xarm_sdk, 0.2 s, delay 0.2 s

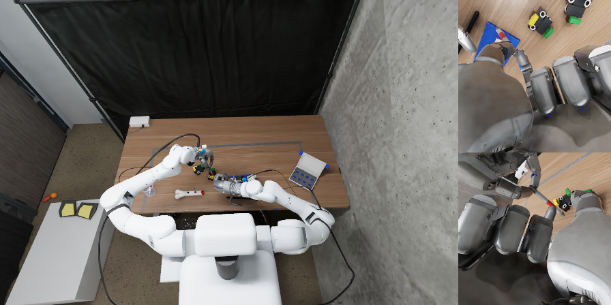R 420 31 214, 95 14 -29, 16 -99 5, 28, tips -62 -144 232, -58 -180 232, -30 -144 134, -9 -147 131, 10 -154 123. L 464 89 225, -32 0 -95, 94 -15 -31, 5, tips -55 160 219, -55 175 221, -30 153 127, -9 155 123, 10 161 115. Camera -190 -2 1392, 54 -2 -84, -5 -100 -1
right.set_servo_cartesian([419.8, 31.2, 213.8, 169.4, -73.1, 19.6])
right.set_gripper_position(252)
right.move_thumb(-62.1, -144.0, 232.0)
right.move_index(-58.2, -179.5, 232.2)
right.move_middle(-29.8, -144.2, 134.0)
right.move_ring(-9.2, -147.1, 130.7)
right.move_little(9.9, -153.6, 122.5)
left.set_servo_cartesian([464.0, 88.7, 225.3, -161.8, 2.9, 81.8])
left.set_gripper_position(48)
left.move_thumb(-55.0, 160.1, 218.6)
left.move_index(-55.4, 174.7, 220.8)
left.move_middle(-29.9, 153.2, 127.3)
left.move_ring(-9.0, 154.6, 123.4)
left.move_little(10.3, 160.6, 115.2)

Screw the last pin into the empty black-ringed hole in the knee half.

right.set_servo_cartesian([421.9, 28.6, 210.2, 189.5, -67.1, -0.6])
right.set_gripper_position(325)
right.move_thumb(-63.1, -141.8, 232.6)
right.move_index(-59.6, -183.1, 233.1)
left.set_servo_cartesian([442.3, 150.2, 210.8, -167.0, -4.4, 89.5])
left.set_gripper_position(0)
left.move_thumb(-55.0, 160.0, 218.7)
